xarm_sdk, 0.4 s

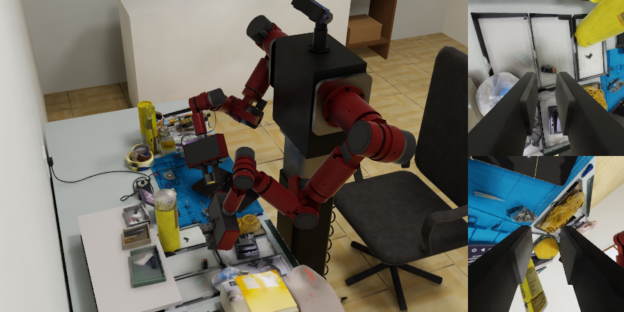R 370 -6 119, 1 70 -71, -71 51 49, 28. L 471 296 124, 27 -23 -93, -13 -97 20, 18. Camera 834 1470 1276, -29 -77 -56, -94 35 0
right.set_servo_cartesian([369.6, -5.5, 118.6, 145.2, 30.1, -144.8])
right.set_gripper_position(307)
left.set_servo_cartesian([470.7, 296.0, 124.1, 167.8, -16.9, -4.3])
left.set_gripper_position(197)

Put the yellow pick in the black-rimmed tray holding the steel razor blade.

right.set_servo_cartesian([369.1, -5.2, 118.9, 145.1, 30.1, -144.9])
right.set_gripper_position(264)
left.set_servo_cartesian([448.0, 191.8, 118.8, 154.6, -12.8, -1.7])
left.set_gripper_position(199)
